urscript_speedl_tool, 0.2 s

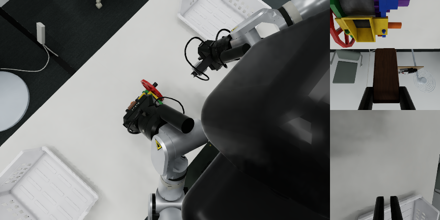R 159 754 366, -39 90 19, -69 -43 59, 11. L -101 608 129, -54 70 47, -65 0 -76, 38. Camera 932, 0 98 19, 100 0 0

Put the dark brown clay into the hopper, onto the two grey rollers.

speedl(in_tool([0.000, 0.000, 0.000, 0.00, 0.00, 0.00]), a=5) # right
rq_move(225) # right
speedl(in_tool([0.000, -0.005, 0.003, 0.00, 0.00, 0.01]), a=5) # left
rq_move(163) # left
